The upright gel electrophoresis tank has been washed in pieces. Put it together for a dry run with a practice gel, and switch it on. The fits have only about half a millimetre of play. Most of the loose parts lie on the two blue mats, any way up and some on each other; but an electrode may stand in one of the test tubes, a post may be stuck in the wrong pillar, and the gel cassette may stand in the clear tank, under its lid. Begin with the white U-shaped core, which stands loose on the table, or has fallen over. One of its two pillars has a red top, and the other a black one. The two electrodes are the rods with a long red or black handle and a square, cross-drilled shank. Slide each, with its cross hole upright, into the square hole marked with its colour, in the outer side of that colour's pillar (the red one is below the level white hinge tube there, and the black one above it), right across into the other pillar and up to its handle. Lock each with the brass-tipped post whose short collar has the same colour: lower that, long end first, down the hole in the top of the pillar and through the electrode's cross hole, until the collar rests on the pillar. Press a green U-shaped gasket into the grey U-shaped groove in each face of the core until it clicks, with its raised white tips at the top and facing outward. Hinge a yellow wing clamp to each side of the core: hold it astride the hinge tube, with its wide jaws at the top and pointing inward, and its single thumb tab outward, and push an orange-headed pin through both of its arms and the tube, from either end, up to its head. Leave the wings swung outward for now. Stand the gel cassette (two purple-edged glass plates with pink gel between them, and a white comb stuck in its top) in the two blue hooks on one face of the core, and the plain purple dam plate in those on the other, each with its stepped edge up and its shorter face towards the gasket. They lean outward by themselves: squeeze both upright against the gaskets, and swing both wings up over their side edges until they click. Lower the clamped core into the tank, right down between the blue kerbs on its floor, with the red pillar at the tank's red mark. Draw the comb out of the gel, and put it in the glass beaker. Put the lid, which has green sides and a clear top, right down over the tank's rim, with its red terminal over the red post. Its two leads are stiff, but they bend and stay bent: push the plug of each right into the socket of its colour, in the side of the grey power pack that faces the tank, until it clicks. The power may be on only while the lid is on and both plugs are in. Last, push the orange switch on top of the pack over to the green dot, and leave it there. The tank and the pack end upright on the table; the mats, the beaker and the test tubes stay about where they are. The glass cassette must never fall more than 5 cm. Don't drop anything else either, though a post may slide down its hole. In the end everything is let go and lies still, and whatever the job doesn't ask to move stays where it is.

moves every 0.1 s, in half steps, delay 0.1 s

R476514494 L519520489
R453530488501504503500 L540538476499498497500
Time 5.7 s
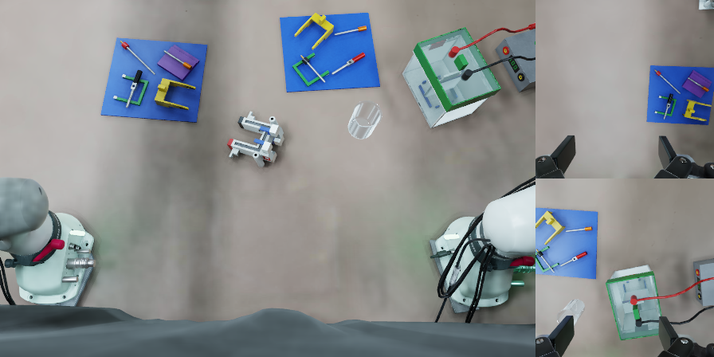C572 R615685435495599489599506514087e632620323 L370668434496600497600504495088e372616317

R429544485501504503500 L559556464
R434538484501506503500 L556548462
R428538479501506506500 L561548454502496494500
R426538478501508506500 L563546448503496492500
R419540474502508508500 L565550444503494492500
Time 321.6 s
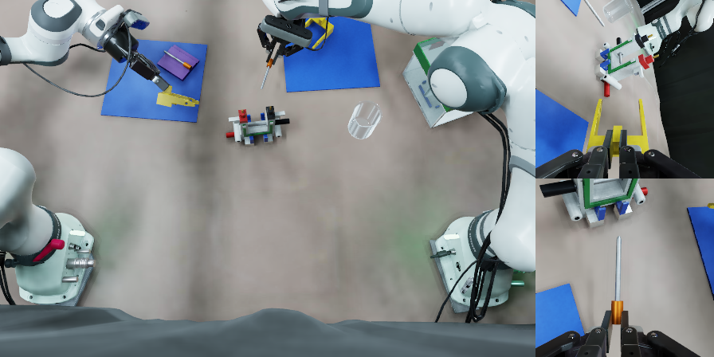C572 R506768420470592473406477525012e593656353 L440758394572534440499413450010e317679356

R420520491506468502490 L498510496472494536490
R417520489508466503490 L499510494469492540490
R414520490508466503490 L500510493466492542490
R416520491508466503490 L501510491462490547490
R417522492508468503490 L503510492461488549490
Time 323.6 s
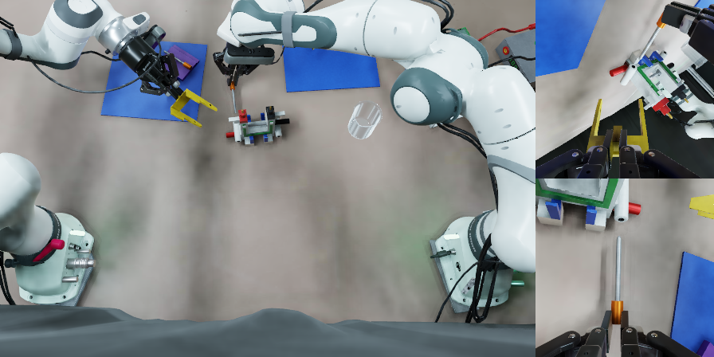C572 R480778409476592468405471486012e583680357 L451755386572534439567443547010e336656360

R498496496 L500514481479464551490
R498494492 L500512481478462548490
R500494493 L501510479480460546490
R503496495 L500510478481458545490
R504498498e508498505 L497508479480456542490
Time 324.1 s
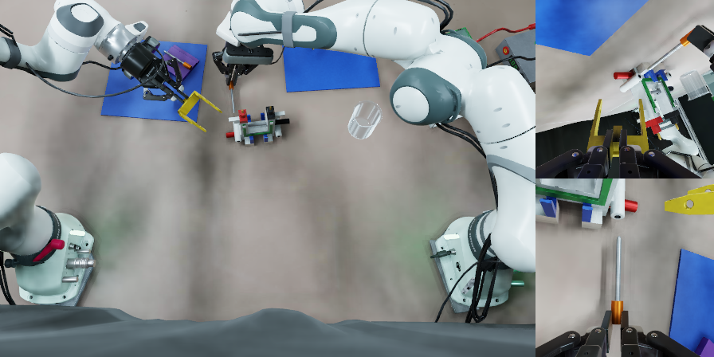C572 R479778409476592468405470487012e583681357 L455755383577540449563467570010e340646355

R506498499e509498508 L494508480479456539490
R505496496 L492510478479454536490
R505500496 L491510480478452534490
R508506498 L492512478479452529490e532438442
R507506497 L491512477479450525490
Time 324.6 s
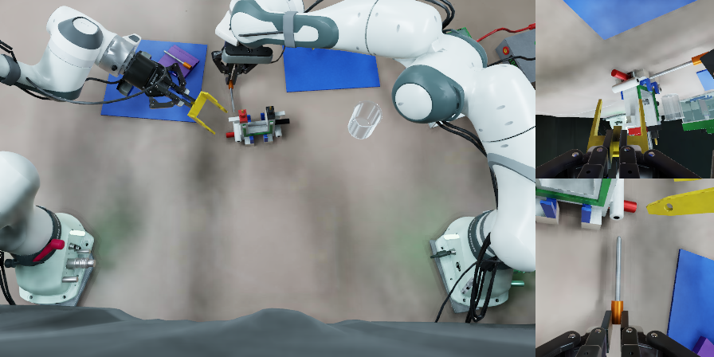C572 R479777409476592469405471487012e584681358 L459753380583543465544487589010e343639349

R502504497 L491514477479452522490
L491514477479452517490
L491514480478454512490
L496514481478454505490
L504512483478454498490
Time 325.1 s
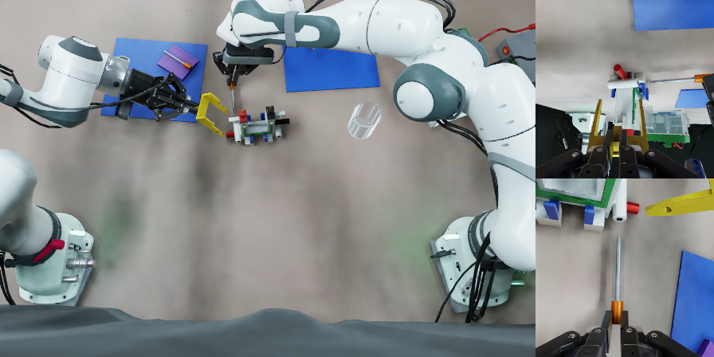C572 R480778409477592468405471487012e585680358 L461753376588544485514505599010e341636345

Re509506508 L509516487483468496490
Re509506508 L510518492491482496490
L510520499494492498490
L508524505497494501490
L509528508
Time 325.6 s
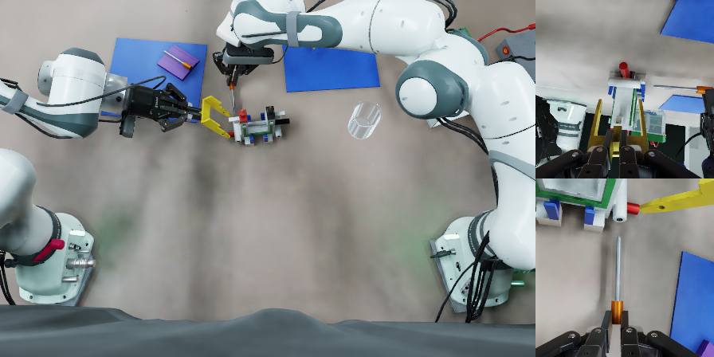C572 R480778409477592468405471487012e585681359 L463754373591541496498513599010e335642348

L511532509
L509528508
L506524506500498507490
L503520507500498507490
L498520506501500506490
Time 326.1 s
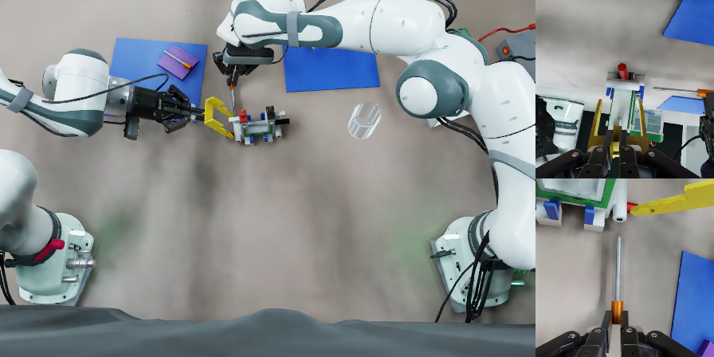C572 R480778409477592468405471487012e586681359 L465756374592540497497514599010e335645351

L497520505
L497518505
L500516504
L501510503
L502504501
